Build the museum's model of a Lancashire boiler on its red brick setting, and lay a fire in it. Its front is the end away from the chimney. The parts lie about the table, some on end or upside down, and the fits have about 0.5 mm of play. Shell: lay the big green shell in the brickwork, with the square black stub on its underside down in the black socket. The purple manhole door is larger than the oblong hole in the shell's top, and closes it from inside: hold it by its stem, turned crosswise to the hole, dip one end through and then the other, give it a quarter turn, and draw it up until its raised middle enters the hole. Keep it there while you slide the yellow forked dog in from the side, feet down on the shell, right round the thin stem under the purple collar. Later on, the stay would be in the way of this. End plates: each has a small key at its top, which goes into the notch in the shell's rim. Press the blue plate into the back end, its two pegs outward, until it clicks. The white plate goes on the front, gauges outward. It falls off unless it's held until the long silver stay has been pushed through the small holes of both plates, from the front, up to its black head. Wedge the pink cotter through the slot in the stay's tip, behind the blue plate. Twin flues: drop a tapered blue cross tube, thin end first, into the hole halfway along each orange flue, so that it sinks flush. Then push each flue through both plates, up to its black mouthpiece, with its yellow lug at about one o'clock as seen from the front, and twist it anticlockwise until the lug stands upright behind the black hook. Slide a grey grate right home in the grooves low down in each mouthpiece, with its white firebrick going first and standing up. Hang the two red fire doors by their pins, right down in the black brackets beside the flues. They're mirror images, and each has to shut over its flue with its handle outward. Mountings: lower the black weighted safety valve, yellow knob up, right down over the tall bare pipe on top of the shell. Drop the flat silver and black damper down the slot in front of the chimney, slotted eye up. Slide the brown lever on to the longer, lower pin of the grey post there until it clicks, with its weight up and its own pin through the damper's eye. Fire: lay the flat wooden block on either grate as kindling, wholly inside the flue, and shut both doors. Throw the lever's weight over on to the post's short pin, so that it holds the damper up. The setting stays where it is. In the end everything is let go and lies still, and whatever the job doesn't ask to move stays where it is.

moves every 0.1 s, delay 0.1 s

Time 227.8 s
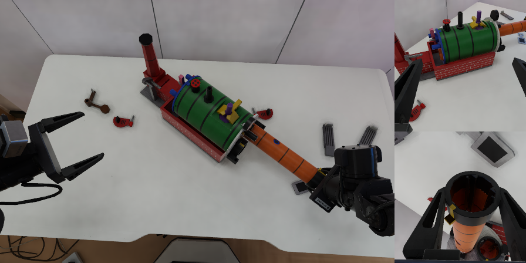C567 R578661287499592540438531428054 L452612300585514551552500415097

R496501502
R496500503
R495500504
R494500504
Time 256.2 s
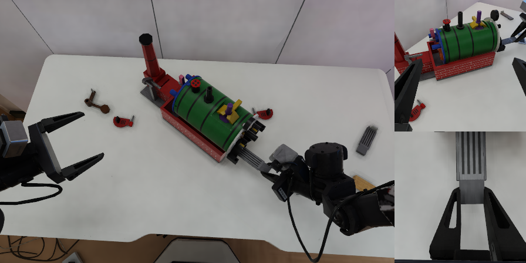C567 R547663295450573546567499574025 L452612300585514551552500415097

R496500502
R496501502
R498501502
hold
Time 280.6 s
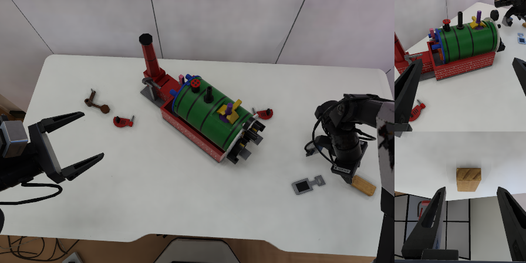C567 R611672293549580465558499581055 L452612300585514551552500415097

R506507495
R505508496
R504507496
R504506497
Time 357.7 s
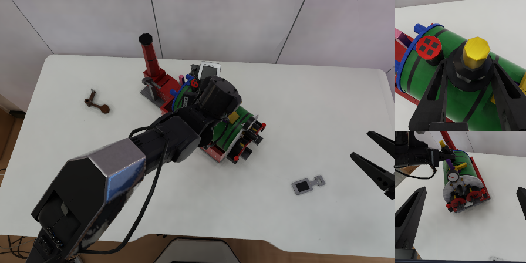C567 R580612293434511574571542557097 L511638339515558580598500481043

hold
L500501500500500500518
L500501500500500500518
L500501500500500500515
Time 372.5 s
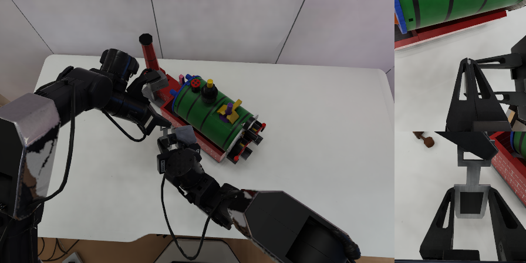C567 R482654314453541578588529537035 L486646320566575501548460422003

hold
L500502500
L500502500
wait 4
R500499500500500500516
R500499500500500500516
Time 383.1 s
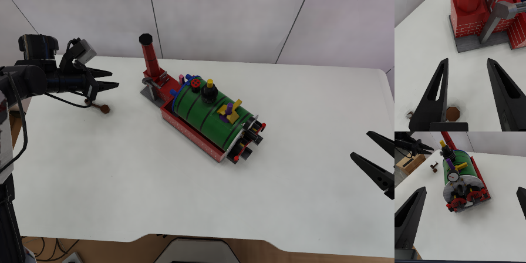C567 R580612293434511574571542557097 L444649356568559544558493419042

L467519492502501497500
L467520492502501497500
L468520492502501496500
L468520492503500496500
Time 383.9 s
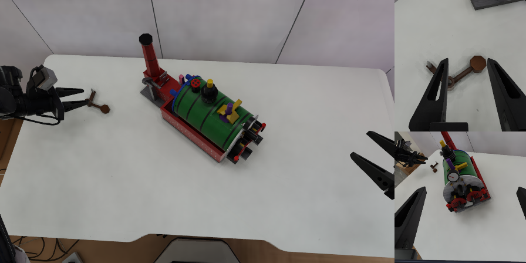C567 R580612293434511574571542557097 L419662351575548546554496416042

L479514495503499497500
L483512496503499498500
L487509496503499498500
L492508499
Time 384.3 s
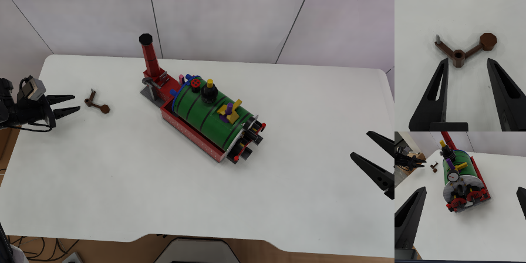C567 R580612293434511574571542557097 L411667349576543549555498417042

L495509501501500499500
L498509502502500499500
L498508502
L497508501501500498500
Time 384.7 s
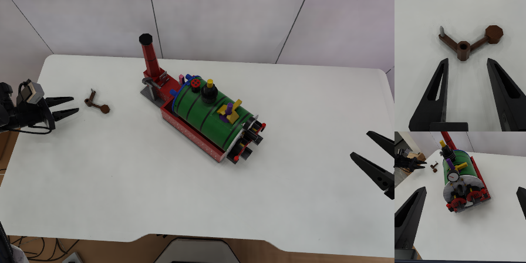C567 R580612293434511574571542557097 L409670350576541550555499417042

L497508501501500498500
L497507501
L499502501
hold
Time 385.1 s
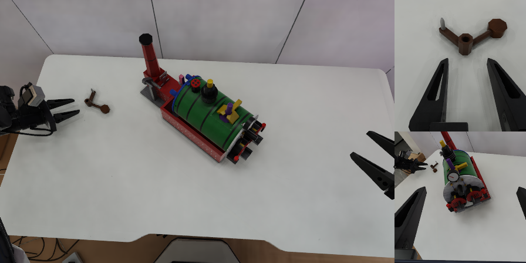C567 R580612293434511574571542557097 L409673350577539551555499417042

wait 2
L507502505
L513505509501500500500
L519509510
L521511509
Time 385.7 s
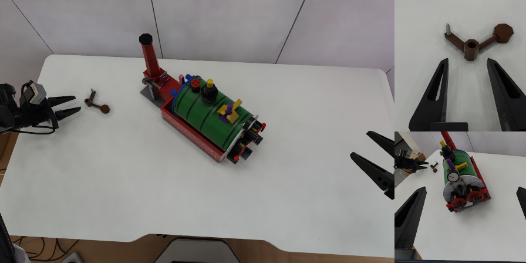C567 R580612293434511574571542557097 L410673353576538552556500417042

L517510507
L513507505
L508505502
L504503500
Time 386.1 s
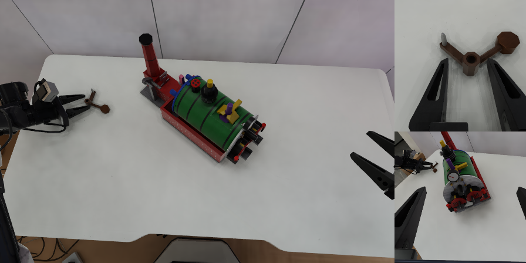C567 R580612293434511574571542557097 L415676355577538552556500417042

L502502500500500500460
L502502500500500500460
L502502499499500500472
L502502499499500500484
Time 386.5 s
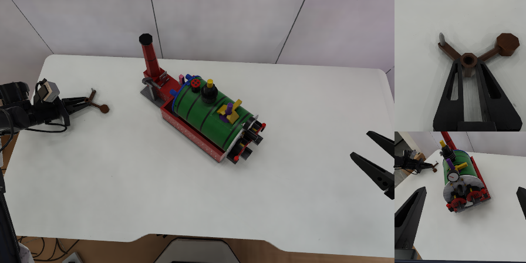C567 R580612293434511574571542557097 L416676356577538552556501417017

L502501500500500500484
L502501499499500500484
L502492497497500500490
L502482495496499500490
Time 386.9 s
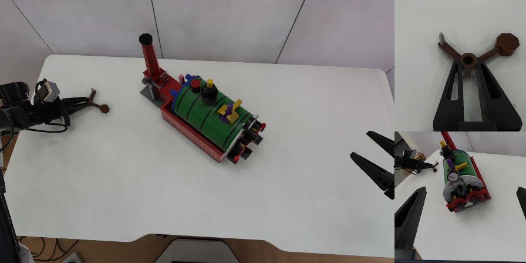C567 R580612293434511574571542557097 L416676355577538552556500417017

L502480486491496500490
L501478480487493501490
L501481477485492501490
L502484476485492501490
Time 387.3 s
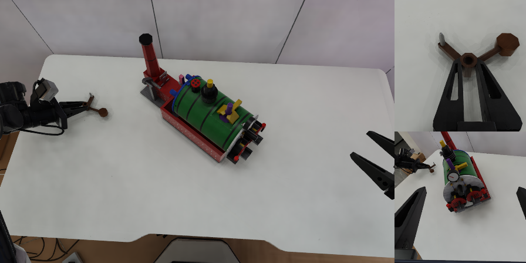C567 R580612293434511574571542557097 L416672349572548550562487423017

L503488475484492501490
L503489475484492501490
L503488475484493501490
L502488475484493502490
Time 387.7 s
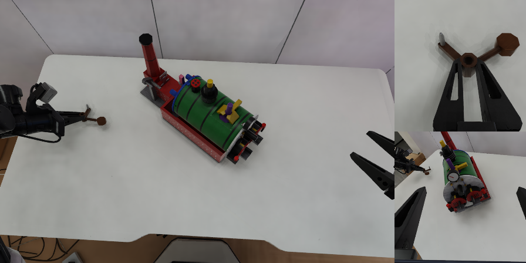C567 R580612293434511574571542557097 L417671340565561545570473434017

L502489476485493503490
L503489476485493503490
L503489475484493503490
L503489474484493503490
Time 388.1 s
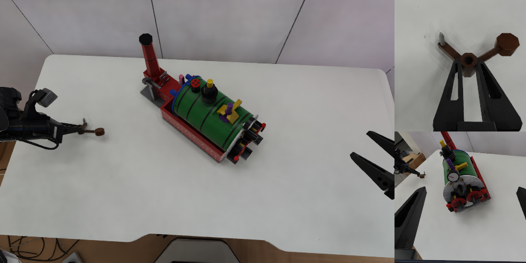C567 R580612293434511574571542557097 L417669327557576533579461453017

L503489474485494504490
L504490474484494504490
L504490474484495505490
L504491473485496506490
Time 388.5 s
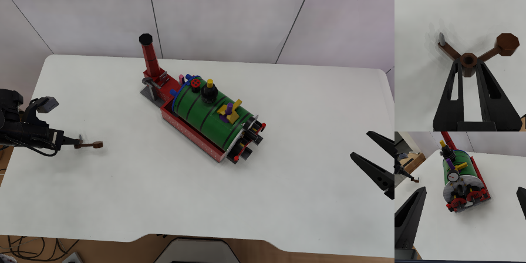C567 R580612293434511574571542557097 L418667316549586517586457472017

L504491473485496506490
L505491472485496507490
L506493471484496508490
L507493470485497508490
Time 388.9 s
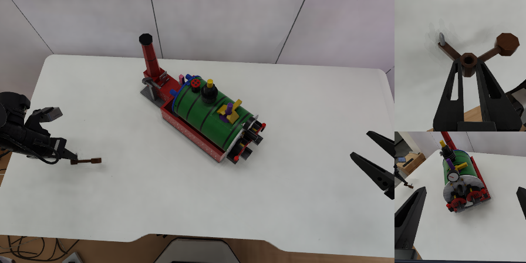C567 R580612293434511574571542557097 L419665303538593498592462487017

L508494468485499508490
L509495466485500509490
L509497468487502509490
L509498473490503508490
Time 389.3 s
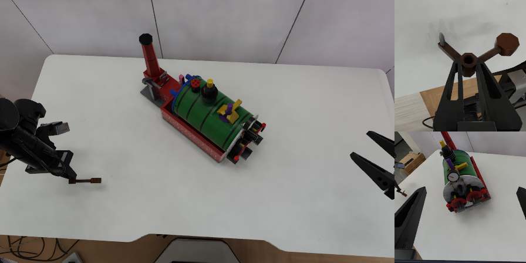C567 R580612293434511574571542557097 L421664290525594477596474496017

L508498478492502506490
L506498486495501503490
L504502491497501502490
L503505493498501503490
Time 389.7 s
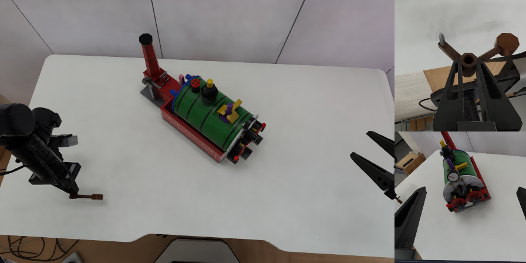C567 R580612293434511574571542557097 L423664282517593466598481496017

L503506494
L502506495499501501490
L501505496499500501490
L502506496499500502490
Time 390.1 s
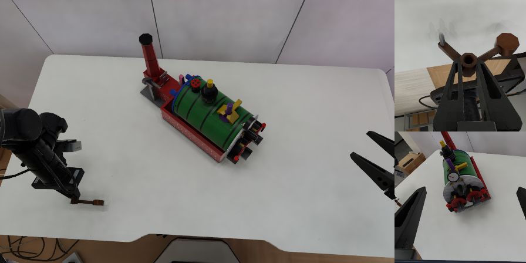C567 R580612293434511574571542557097 L424666279513592464599484494017

L502506496499500502490
L502505496499501501490
L501503499
hold
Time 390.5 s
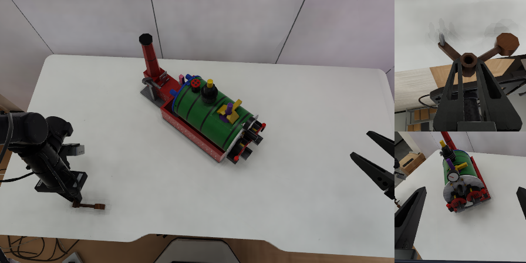C567 R580612293434511574571542557097 L424668277510592461599487494017

hold
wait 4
L500502500
L500504500500500502490
L500505499
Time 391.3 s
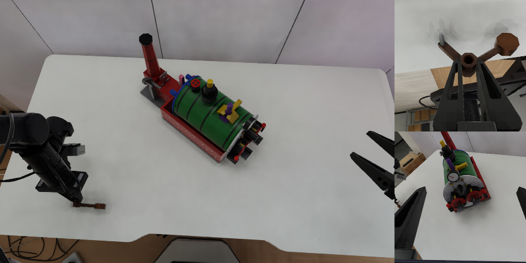C567 R580612293434511574571542557097 L424669277509592462599487494017

L501505498500500502490
L500506498500500502490
L500506499500501502490
L500504499
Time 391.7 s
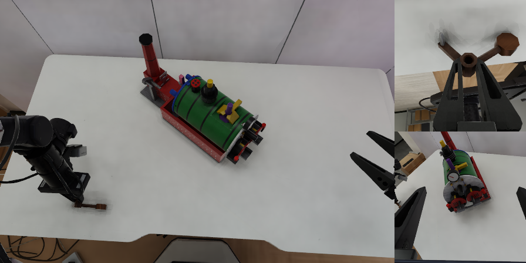C567 R580612293434511574571542557097 L424671277507593463599490493017

L500502499
L500500500
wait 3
L500501500500500500518
L500501500500500500518
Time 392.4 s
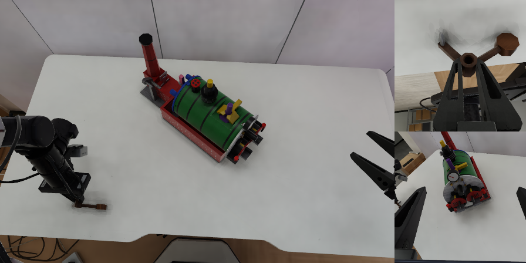C567 R580612293434511574571542557097 L424671277506593463599491493018

L500500499500500500514
hold
hold
hold
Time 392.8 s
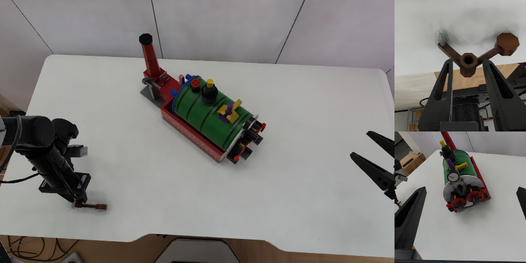C567 R580612293434511574571542557097 L424671277506592462599491493033

hold
L500488505500503501500
L501476510500506501500
L505479510501513502500
L508488505501518503500
L511496499500520503506
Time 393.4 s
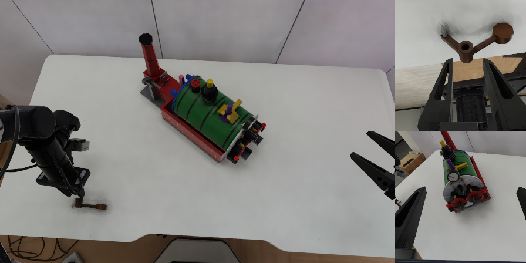C567 R580612293434511574571542557097 L425665279499592462598493481033

L511498498499520502506
L511500498499520503500
L511501497499520503500
L511502497499521503500
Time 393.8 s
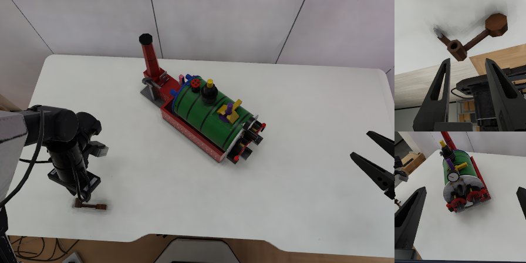C567 R580612293434511574571542557097 L429664278484592463589497454038

L510502496499520503500
L511502496498520503500
L511502496498520503500
L511503497498520504500
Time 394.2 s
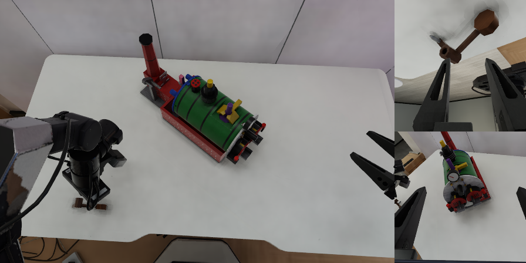C567 R580612293434511574571542557097 L432665277472590468575500434038

L510503496498520504500
L510504496498520504500
L510503496498520504500
L511503496498520504500
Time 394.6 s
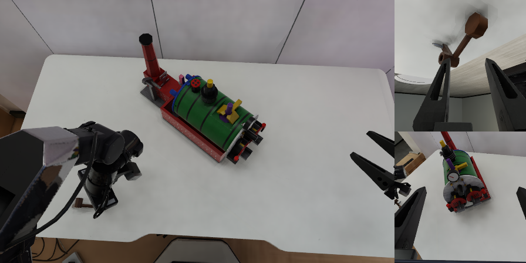C567 R580612293434511574571542557097 L436666276457588477550502414038

L511503496498520504500
L510503496498520504500
L510503496498520504500
L510504496498520505500
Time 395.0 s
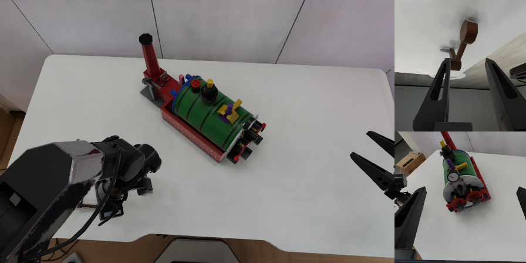C567 R580612293434511574571542557097 L440667275449585487527502404038

L509505496498519505500
L505504497498511503500
L501505498499506502500
L498506499499505501500
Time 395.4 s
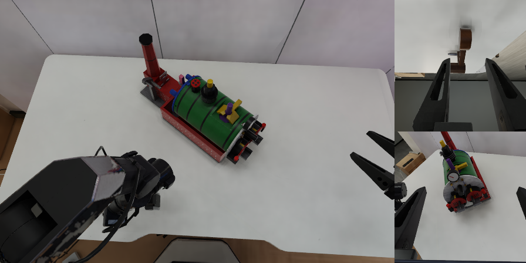C567 R580612293434511574571542557097 L443668273442582499503501400038

L497508498499506502500
L497508498499506502500
L498508498499505502500
L498505499499503501500
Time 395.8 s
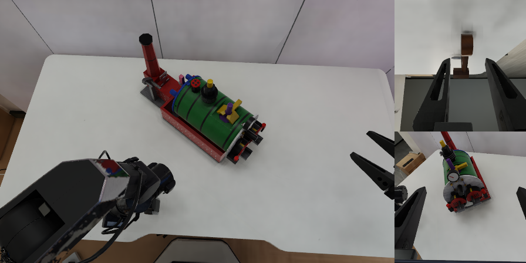C567 R580612293434511574571542557097 L442671273441580503496501400038

L499502499
hold
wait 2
L494506500
L488513501
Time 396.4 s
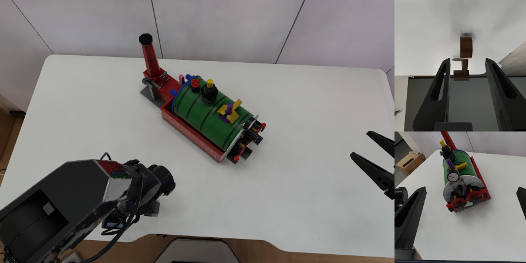C567 R580612293434511574571542557097 L442672273441580504494500400038

L485516500
L485516499
L488513499
L490510500
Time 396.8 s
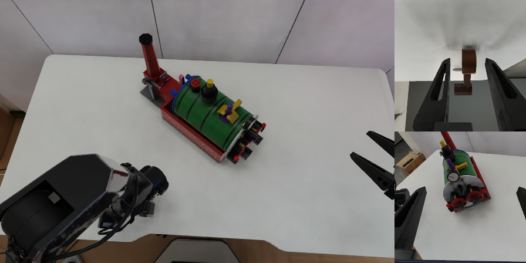C567 R580612293434511574571542557097 L438677273441580505493501400038

L494506500
L496503500
L498501500500500501462
L498500500500500501462
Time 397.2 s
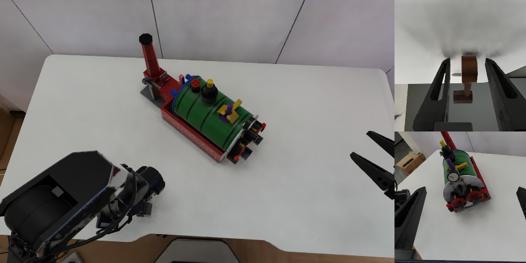C567 R580612293434511574571542557097 L436680274440580504493500400031

L499500500499500500476
L499500500499500500487
L499500500500499500487
L500500500500500500487
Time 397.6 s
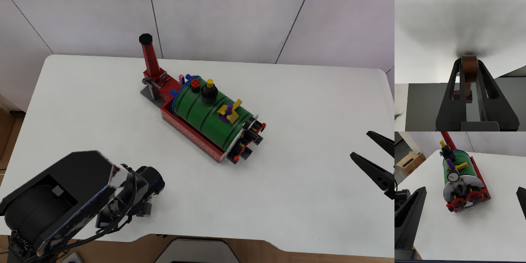C567 R580612293434511574571542557097 L435680274440580504493500400014

L501489502501498498490
L503477505503496497490
L507475513507492492490
L510479519510489488490
L509483522511487488490
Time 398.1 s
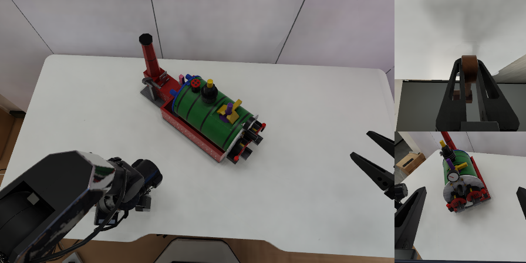C567 R580612293434511574571542557097 L437674276445584503501504400014

L509484522511487488490
L510486522511488487490
L510485522511489487490
L510485523511489487490
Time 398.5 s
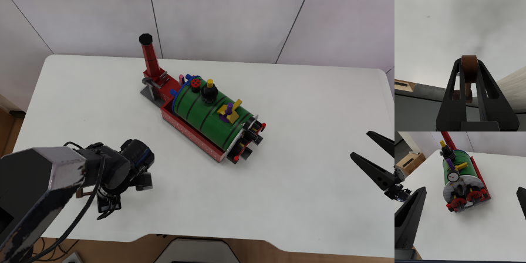C567 R580612293434511574571542557097 L441668283459591506520515403014

L511485524511489487490
L511485524512490487490
L511485524512491487490
L511484524512491486490
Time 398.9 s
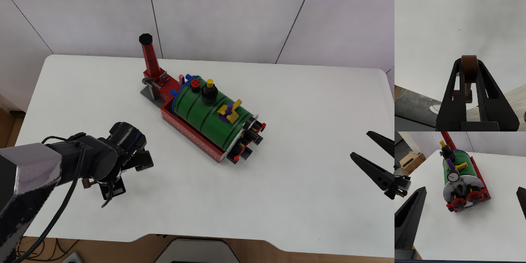C567 R580612293434511574571542557097 L445665291473595513535522409014

L511484525512491486490
L511484525512491486490
L512484526512492485490
L513484526512493485490
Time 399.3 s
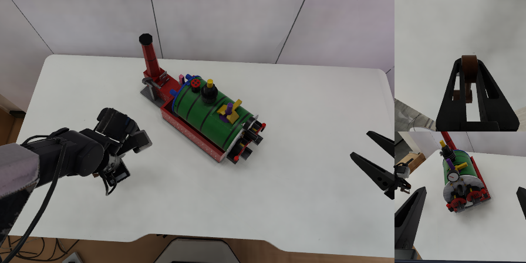C567 R580612293434511574571542557097 L450659301492596526553526419014

L513484526512493485490
L514484526512494485490
L514485526512495485490
L514485526511495485490
